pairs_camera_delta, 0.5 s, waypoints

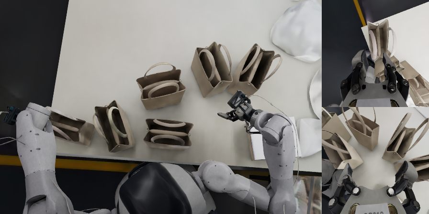R 291 -19 1178, -61 -42 67, 68 -71 18, 126. L -498 67 1121, -31 9 95, 33 -92 20, 42. Camera 1510, 0 -22 -97

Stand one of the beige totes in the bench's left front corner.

L: position x=+2 y=+15 z=+55 rotation rx=-0.3 ry=+0.7 rz=+0.0 grip=-1
